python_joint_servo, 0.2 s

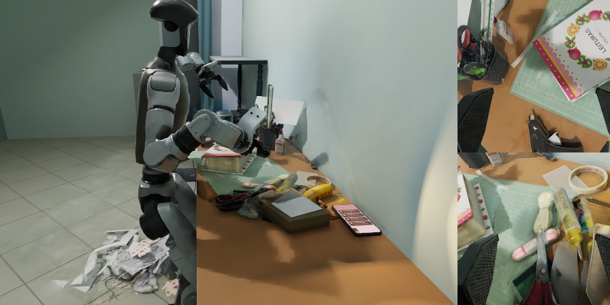R joints -4 -34 -35 -34 21 68 70, 241 -177 175, 58 70 -42, 65 -71 -27, 70. L joints 54 69 79 -12 -39 14 -79, 176 309 258, 58 -42 -70, -77 -57 -29, 76. Camera 82 -965 430, 10 94 -32, 99 -10 0
right.servo_j([-0.065, -0.589, -0.612, -0.590, 0.359, 1.184, 1.224])
right.gripper.move(0.070)
left.servo_j([0.936, 1.204, 1.382, -0.211, -0.684, 0.246, -1.386])
left.gripper.move(0.076)

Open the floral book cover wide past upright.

right.servo_j([-0.178, -0.616, -0.425, -0.518, 0.374, 1.252, 1.227])
right.gripper.move(0.064)
left.servo_j([0.937, 1.225, 1.334, -0.275, -0.601, 0.097, -1.342])
